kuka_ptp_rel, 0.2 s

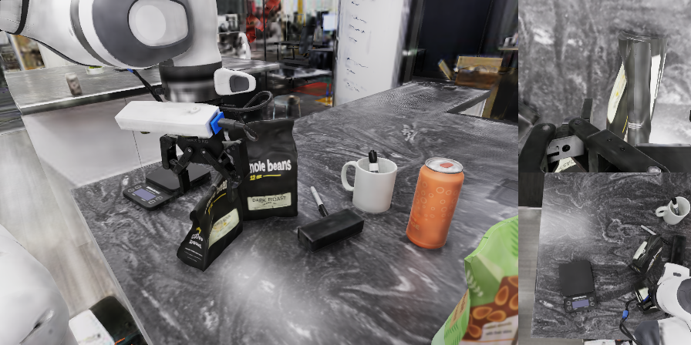R joints 4 -46 -4 -156 -3 109 -18, 305 0 119, -1 -1 -100, -35 94 0, 87. Camera 32 -371 394, 65 60 -46, 66 -75 -4

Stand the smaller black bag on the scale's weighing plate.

PTP_REL {A1 -0.02, A2 -0.05, A3 0.00, A4 -0.04, A5 0.03, A6 0.06, A7 0.00}
GRIP(45.1)
